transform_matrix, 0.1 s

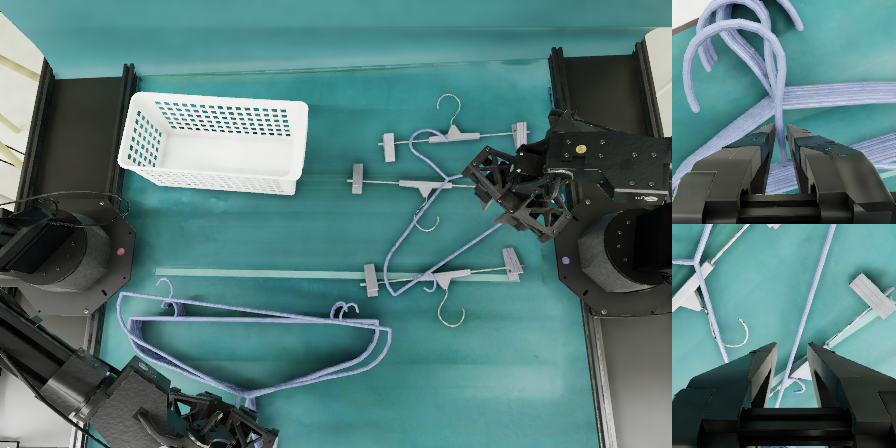R 57 -238 122, 0 3 -100, -69 -72 -2, 16. L -247 162 120, 2 2 -100, 36 93 2, 4. Camera -144 5 799, 26 1 -97, 0 -100 -1
right matrix: 0.723 -0.691 0.004 0.057 -0.691 -0.722 0.026 -0.238 -0.015 -0.021 -1.000 0.122; gripper: 0.016
left matrix: -0.934 0.356 0.016 -0.247 0.356 0.934 0.015 0.162 -0.010 0.020 -1.000 0.120; gripper: 0.004

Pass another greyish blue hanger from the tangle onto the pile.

right matrix: 0.653 -0.757 -0.002 0.049 -0.757 -0.653 -0.009 -0.255 0.005 0.007 -1.000 0.100; gripper: 0.017
left matrix: -0.960 0.281 0.013 -0.256 0.281 0.960 0.006 0.160 -0.011 0.009 -1.000 0.110; gripper: 0.000
